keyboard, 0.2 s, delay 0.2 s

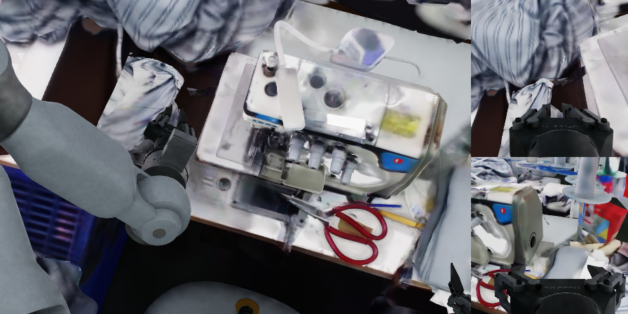R 400 958 71, 1 55 84, 100 0 -1, 102. L -112 1054 366, 2 66 75, 89 34 -32, 20. Camera 1145, 0 97 25, 100 0 0

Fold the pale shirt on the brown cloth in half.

L> z4
